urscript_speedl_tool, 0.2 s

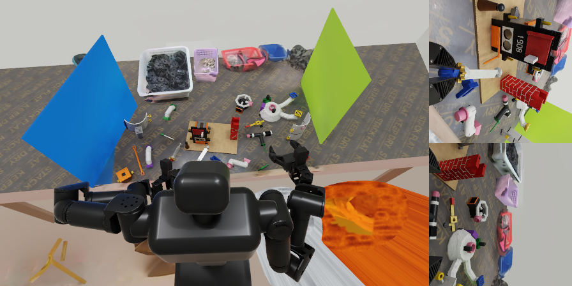R 286 961 544, -28 26 93, 96 -1 29, 94. L -114 1101 486, 61 41 68, 80 -35 -50, 10. Camera 1178, -1 87 49, 100 1 0

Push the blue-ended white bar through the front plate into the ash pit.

speedl(in_tool([0.000, 0.000, 0.000, 0.00, 0.00, 0.00]), a=5) # right
rq_move(0) # right
speedl(in_tool([0.001, 0.011, 0.025, 0.47, 0.19, -0.52]), a=5) # left
rq_move(255) # left
